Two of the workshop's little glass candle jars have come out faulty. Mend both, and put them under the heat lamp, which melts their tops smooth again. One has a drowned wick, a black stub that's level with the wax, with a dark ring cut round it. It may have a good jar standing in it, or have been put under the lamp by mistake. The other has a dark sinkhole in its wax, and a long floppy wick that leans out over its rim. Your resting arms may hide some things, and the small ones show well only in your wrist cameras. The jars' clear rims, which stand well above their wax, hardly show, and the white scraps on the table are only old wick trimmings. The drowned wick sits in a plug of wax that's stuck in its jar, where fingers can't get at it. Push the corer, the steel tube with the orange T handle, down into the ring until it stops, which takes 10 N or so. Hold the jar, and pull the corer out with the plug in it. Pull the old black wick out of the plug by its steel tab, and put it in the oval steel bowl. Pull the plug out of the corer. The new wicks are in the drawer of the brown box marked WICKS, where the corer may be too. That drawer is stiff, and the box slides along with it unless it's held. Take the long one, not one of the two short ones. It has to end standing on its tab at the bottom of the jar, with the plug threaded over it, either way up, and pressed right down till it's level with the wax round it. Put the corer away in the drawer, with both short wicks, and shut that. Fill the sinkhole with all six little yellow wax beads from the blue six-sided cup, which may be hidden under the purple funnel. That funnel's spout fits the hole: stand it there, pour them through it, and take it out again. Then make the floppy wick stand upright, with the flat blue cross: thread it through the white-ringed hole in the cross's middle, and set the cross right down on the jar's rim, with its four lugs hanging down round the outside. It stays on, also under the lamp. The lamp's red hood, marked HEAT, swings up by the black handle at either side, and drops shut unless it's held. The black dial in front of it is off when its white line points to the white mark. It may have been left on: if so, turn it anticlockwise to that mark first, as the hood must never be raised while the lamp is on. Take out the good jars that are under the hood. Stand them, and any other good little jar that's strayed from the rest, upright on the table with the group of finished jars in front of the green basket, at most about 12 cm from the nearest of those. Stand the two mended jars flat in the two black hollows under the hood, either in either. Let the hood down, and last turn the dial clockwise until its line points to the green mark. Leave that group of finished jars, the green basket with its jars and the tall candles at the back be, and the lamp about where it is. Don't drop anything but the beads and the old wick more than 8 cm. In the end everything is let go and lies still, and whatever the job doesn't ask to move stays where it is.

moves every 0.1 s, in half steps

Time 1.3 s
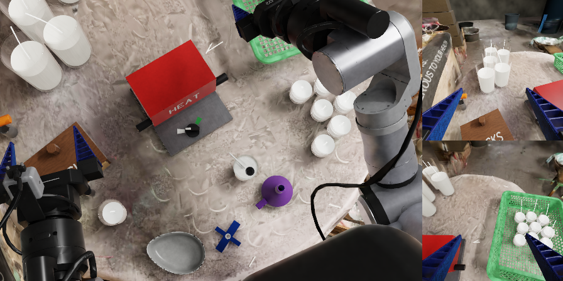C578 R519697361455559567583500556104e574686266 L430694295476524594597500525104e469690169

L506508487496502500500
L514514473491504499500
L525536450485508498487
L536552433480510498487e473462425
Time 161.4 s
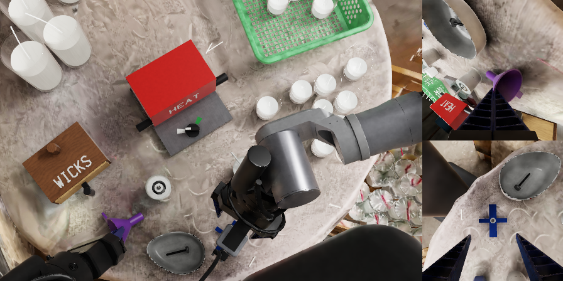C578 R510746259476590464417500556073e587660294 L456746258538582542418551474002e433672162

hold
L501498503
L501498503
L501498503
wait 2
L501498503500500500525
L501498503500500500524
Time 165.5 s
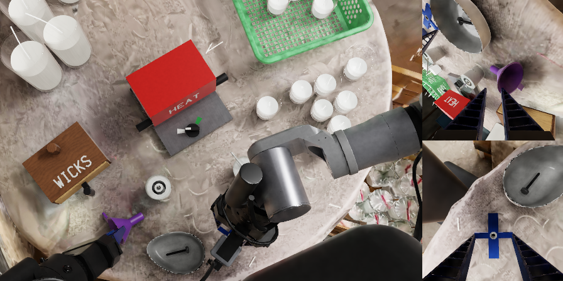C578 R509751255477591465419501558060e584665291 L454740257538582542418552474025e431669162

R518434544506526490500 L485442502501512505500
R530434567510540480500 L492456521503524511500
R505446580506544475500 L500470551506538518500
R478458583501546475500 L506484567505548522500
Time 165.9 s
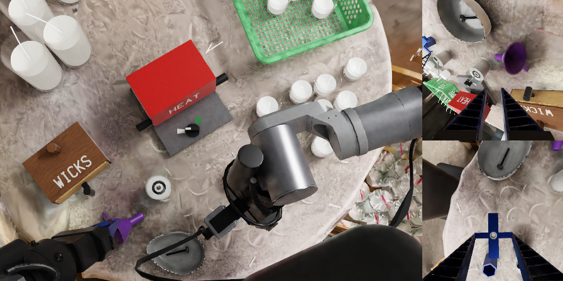C578 R513741266482595474436509576060e585659295 L453733261539584537412546489025e425666167

R457470591500548472500 L506488576505550522500
R452476588497546470500 L504488575505550522500
R458482582497548470500 L507488574505550522500
R467484578498548468500 L508488575505548522500e503502611
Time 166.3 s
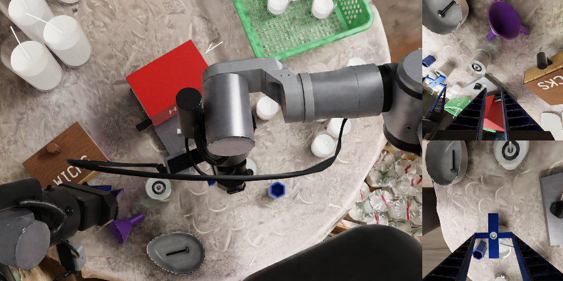C578 R504735285497597476474522594060e566655297 L455730278536590525409528529025e420666193

R485488568496548467500 L507490574505548522500e511498609
R496488565496548467500 L505490573504548521500
R515494556496548467500 L502492555502534515500
R524496549497548470500 L501494538503520511500
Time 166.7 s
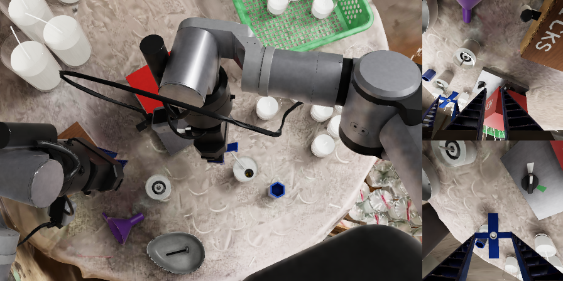C578 R505734297511595472513527596060e552651296 L456728291530594517419516556025e422665211

R524500533496536479500 L498500515501510505500
R515500521498524487500 L500498504
R506500509500512493500e487486502
Re495486504
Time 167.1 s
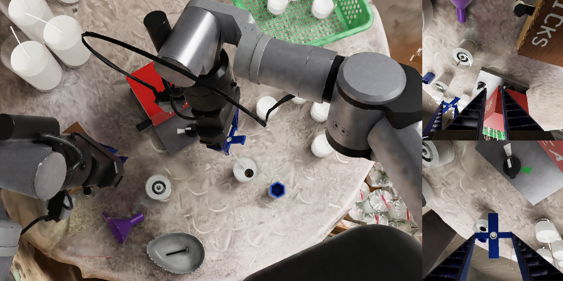C578 R508734300515594468530526592060e547649294 L456728292529594517420515558025e423664214

R501500505
hold
hold
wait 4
R498504496496502502500
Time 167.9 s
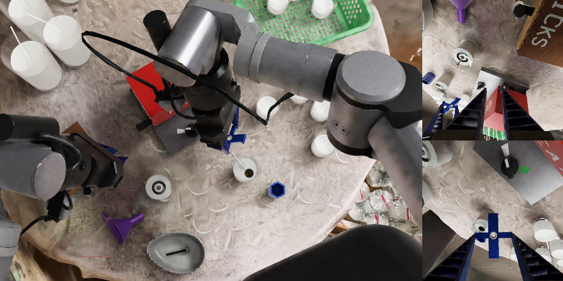C578 R508734301515594469530526592060e547649295 L456728292529594517420515558025e423664214

R495506492493502503500
R496508488492502505500
R493508484491504506500
R495510485490504505500
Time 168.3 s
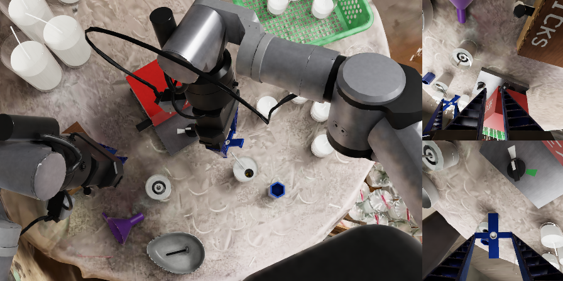C578 R507735299512593464531531590060e547650294 L456728292529594517420515558025e423664214

R496508488491502504500
R499508490
R503508490e510496506
R505508491e509494508
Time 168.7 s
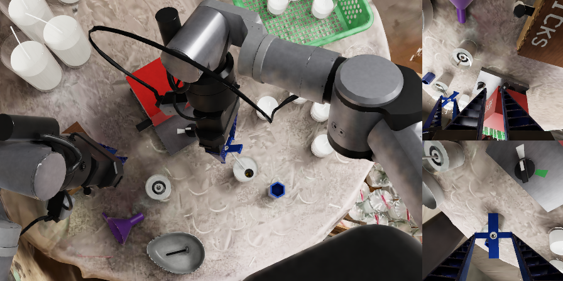C578 R507737296509591460531536588060e547650294 L456728292529594517420515558025e423664213

R507504500
hold
hold
hold
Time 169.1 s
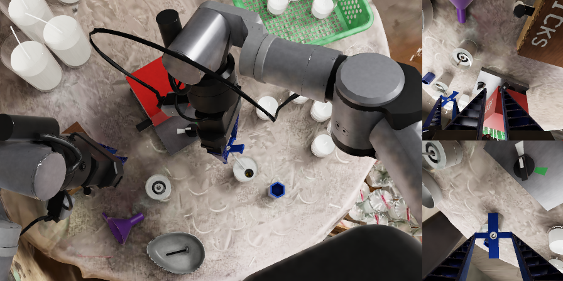C578 R507737296510591460531535588060e548650295 L456728292529594517420515558025e423664213

hold
R500502500500500504500
R500502500499498506500
R503502499500496507500
R499502497503492511500
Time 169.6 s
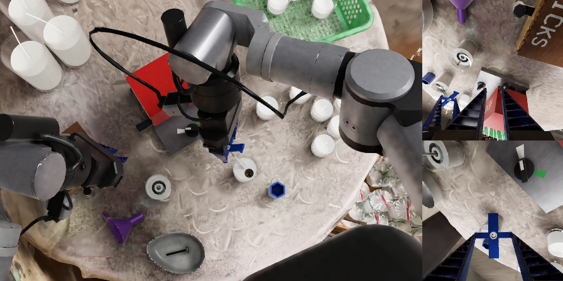C578 R507737297506592461527536589060e551650296 L456728292529594517420515558025e423664213

R502502497501494510500
R502502497499496506500
hold
hold
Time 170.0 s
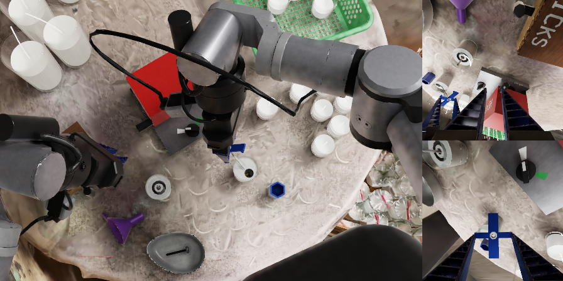C578 R508737297504592461524537590060e555650297 L456728292529594517420515558025e423664213

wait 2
R501502498
R501502498
R503504495
R504506493503500499500
R507508492
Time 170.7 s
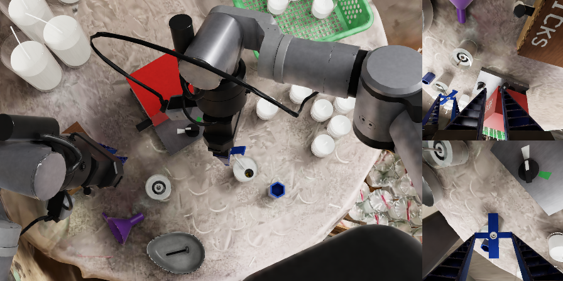C578 R508738295503592462524536590060e556651297 L456728292529594517420515558025e423664213

R510510492
R511510493
R512510491
R511508490503500502500
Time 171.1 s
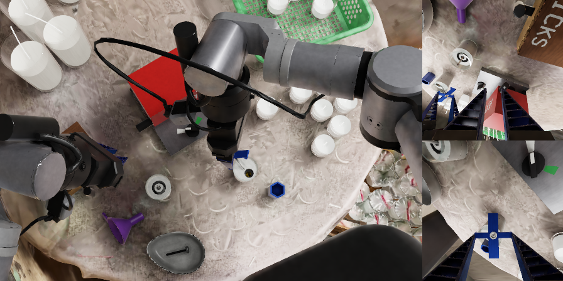C578 R510740294503593462524536590060e560652298 L456728292529594517420515558025e423664213

R511508490506500506500
R511500490516498516500
R512496488523498523500
R513492482526496527500
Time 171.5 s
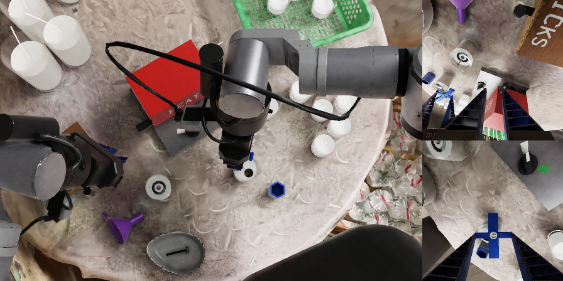C578 R511740293490597476520526594060e575651300 L456728292529594517420515558025e423664213

R512494477526496527500
R513496478524498526500
R511498478521498524500
R509500482514498515500
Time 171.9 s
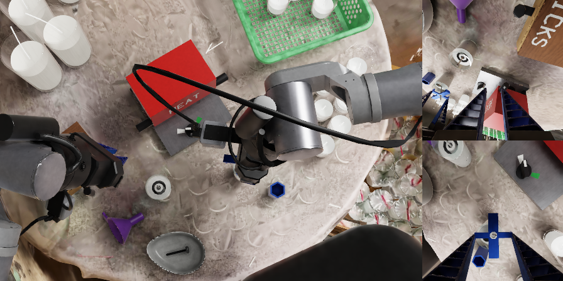C578 R513739291473596493516512598060e591650299 L456728292529594517420515558025e423664213

R509502485514498515500
R509502489518498520500
R512504484512498514500
R508502484508500510500
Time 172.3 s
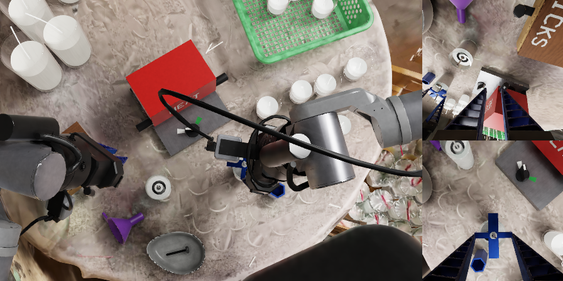C578 R515739289462592503515502599060e599651295 L456728292529594517420515558025e423664213

R504502493510500511500
R504502493504500505500
R504502493
hold
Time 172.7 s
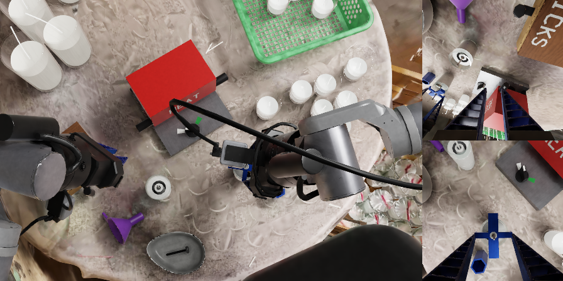C578 R516739288459591506515500599060e602652294 L456728292529594517420515558025e423664213

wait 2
R499502502
R499504502
R499508502
R499512502
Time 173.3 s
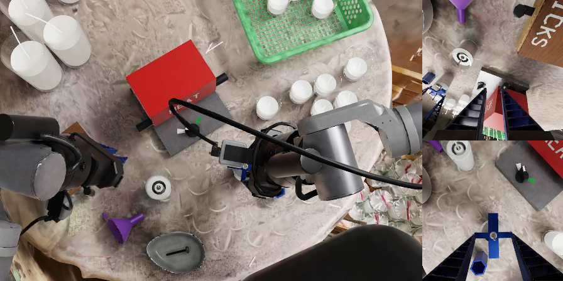C578 R515740289459591506515500599060e602653294 L456728292529594517420515558025e423664213

R500514500
R501514498
R501512498
R503508499
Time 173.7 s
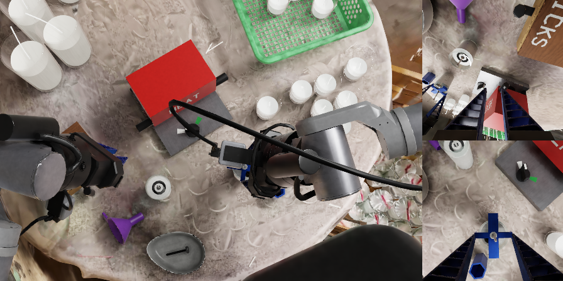C578 R515742289459591506515500599060e601654293 L456728292529594517420515558025e423664213

R501504498
hold
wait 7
R500502500500500500514
R500502500500500500514
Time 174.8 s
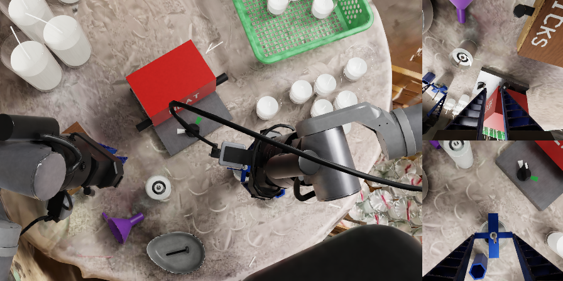C578 R515743288459591506515500599063e601654293 L456728292529594517420515558025e423664213

R502500501500500500509
hold
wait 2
R503488499 L502502508505506503500
R505474499 L505506515510510506500
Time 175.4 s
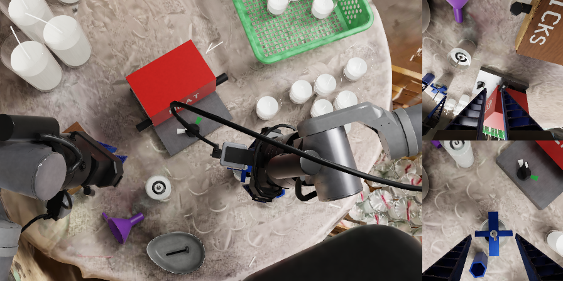C578 R516742288459591506515500599072e602654293 L456728292529594518421513560025e423664213

R505452499 L513510529521522512509
R507434500 L519512537529534518509
R466458491502496515500 L524514542531536519511
R425490481504494528500 L523516544531538519507
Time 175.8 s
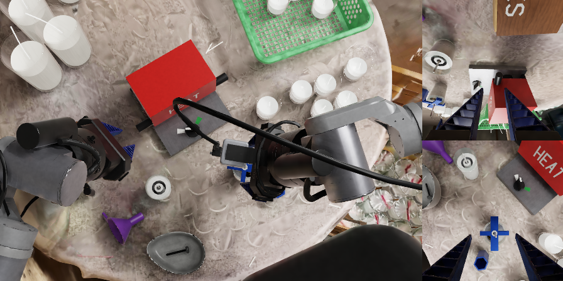C578 R511732287452588507513499599072e603651293 L459730302522592533438487578038e424666214

R405516468502494532500 L522522537523528512500
R398526469501494533500 L517530529516518508500
R396530468500494535500 L510530515507508504500
R398532471503494534500e473580448 L508524507
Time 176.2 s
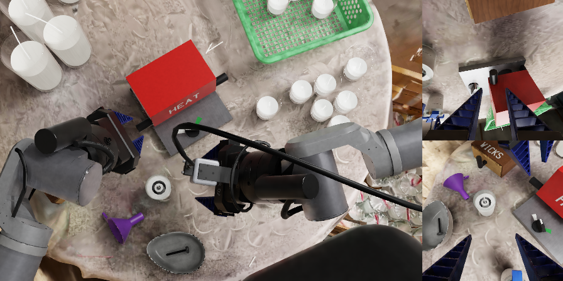C578 R489736281431572505507500600072e598664288 L462735307522589540448476582039e427669215

R426526479502496524500e477562456 L502514504
R452518487500500516500 L502506501
R475506499502500508500
R494502499
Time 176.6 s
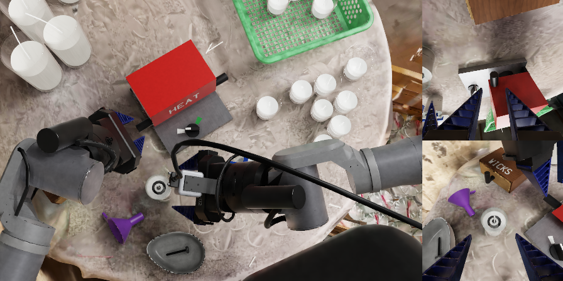C578 R480739278424564504506500600072e595672282 L462736307522589539448477582039e428669215

hold
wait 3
L503508507
L505518510
L507532516
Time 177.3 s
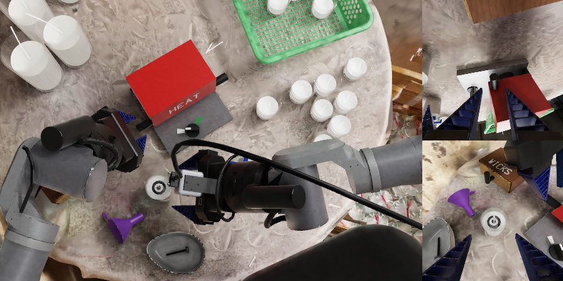C578 R480739278424564504506500600072e595672282 L463738308522589539448477582039e429670216

L509542520
L508534514
L504522509
L499508506499500502461
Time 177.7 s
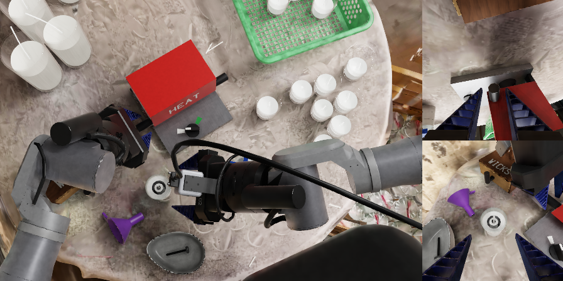C578 R480739278424564504506500600072e595672282 L464745311522589539448477582033e433672219

L501500503499500502461
L499498502500500500475
L499498502500500500484
L499498502500500500484
L500498500500500500484
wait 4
L498492503
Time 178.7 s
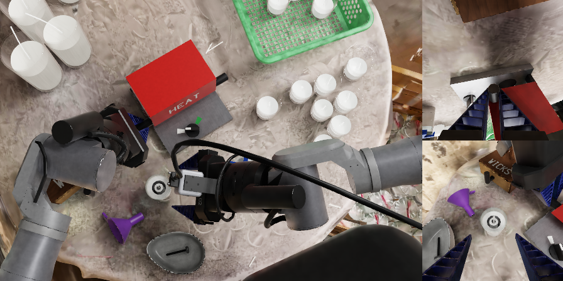C578 R480739278424564504506500600072e595672282 L464745311522590539449477583017e433672220

L497484505
L494466510
L491454515
L486450524
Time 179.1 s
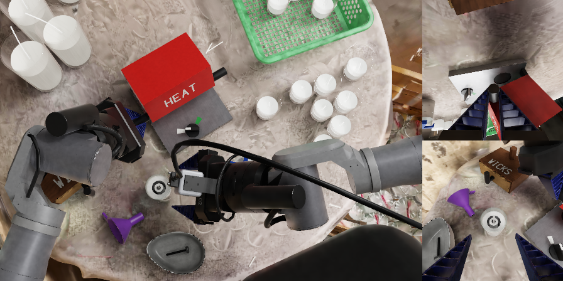C578 R480739278424564504506500600072e595672282 L463739313522590538449477583017e431669221

L483450527
L479454534
L477458538
L474466543
